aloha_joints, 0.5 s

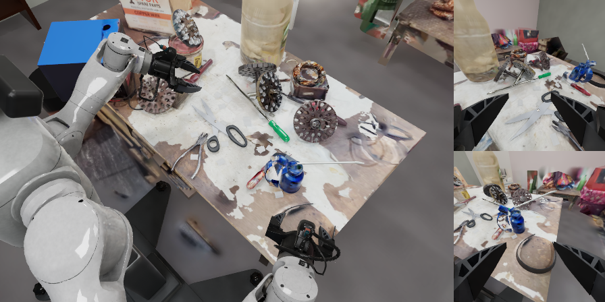R joints 13 30 -34 -113 60 14 23, 364 -411 182, 76 31 -57, 37 -93 -1, 89. L joints 79 -82 -100 -101 20 42 -65, 529 143 183, 65 -59 -48, -64 -76 6, 90. Camera 53 -459 942, 38 37 -85, 69 -72 -1
[1.371, -1.437, -1.743, -1.768, 0.357, 0.739, -1.132, 1.00, 0.225, 0.524, -0.598, -1.973, 1.050, 0.248, 0.401, 0.99]

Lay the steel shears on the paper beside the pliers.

[0.984, -1.405, -1.248, -1.259, 0.227, 0.467, -1.213, 1.00, 0.225, 0.524, -0.598, -1.973, 1.050, 0.248, 0.401, 0.99]
